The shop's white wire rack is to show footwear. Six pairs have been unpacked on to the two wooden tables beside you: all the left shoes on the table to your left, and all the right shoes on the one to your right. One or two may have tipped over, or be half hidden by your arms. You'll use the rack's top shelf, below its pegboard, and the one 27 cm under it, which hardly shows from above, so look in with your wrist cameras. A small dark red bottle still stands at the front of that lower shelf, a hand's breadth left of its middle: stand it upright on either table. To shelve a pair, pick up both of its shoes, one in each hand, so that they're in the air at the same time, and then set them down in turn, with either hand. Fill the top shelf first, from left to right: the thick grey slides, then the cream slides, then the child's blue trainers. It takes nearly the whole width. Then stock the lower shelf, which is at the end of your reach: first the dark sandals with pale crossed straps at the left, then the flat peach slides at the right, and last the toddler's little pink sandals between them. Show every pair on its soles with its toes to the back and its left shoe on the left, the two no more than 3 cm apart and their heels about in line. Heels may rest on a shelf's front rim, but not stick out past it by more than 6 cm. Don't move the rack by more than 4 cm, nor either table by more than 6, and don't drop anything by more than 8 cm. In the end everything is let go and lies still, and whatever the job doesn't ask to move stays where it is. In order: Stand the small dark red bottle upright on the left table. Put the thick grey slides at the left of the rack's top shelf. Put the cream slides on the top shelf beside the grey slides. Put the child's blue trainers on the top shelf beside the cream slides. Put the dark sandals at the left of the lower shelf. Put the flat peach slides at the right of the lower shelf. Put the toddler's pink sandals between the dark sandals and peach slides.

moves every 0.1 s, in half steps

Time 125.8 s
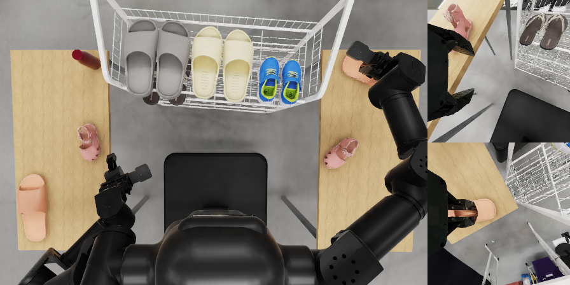C594 R637782302512597523549474583000e615675215 L403801205478596519535525410094e391690137

L459470454494468494500
L459472454494470494500
L457474453494472494500
L454476450494472494500
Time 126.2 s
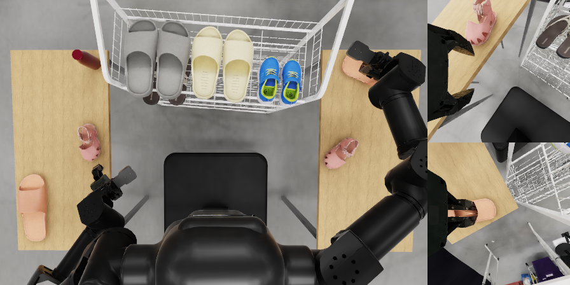C594 R638782302512596523549474583000e615675215 L395796195481598509555518419094e392683129

L451480452493474496500
L450482453492476497500
L449488453494478498500
L447492452495478496500
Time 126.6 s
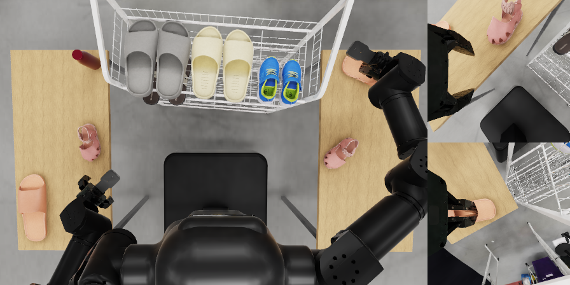C594 R637782302512597523549474583000e614675215 L385793185484599501569512428094e396678122

L443494449494476498500
L441494450494478498500
L443496449494478498500
L439496450496478499500
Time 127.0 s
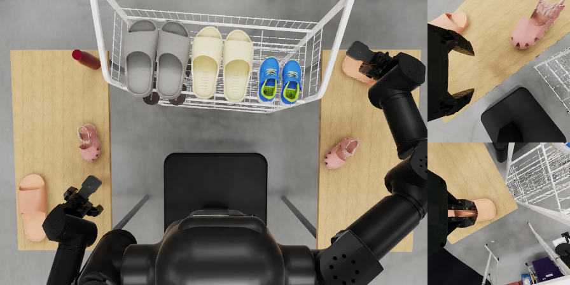C594 R637782302512597523549474583000e614675215 L376792176486599495578508438094e399676118

L445498450497480497500
L442496446496478499500
L444496447497478497500
L444496447497478497500
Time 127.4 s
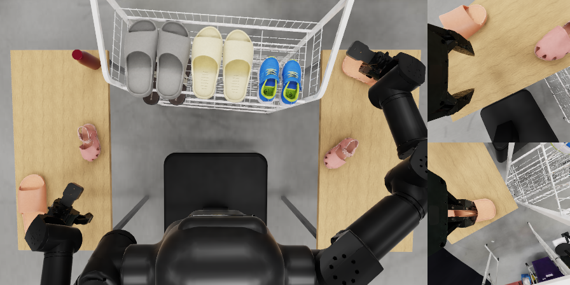C594 R637782302512597523549474583000e614675215 L364791166491599491587503452094e401674115

L442494446499478497500
L444494447499478497500
L442494446499478497500e496492499
L443496449501478498500e496494501
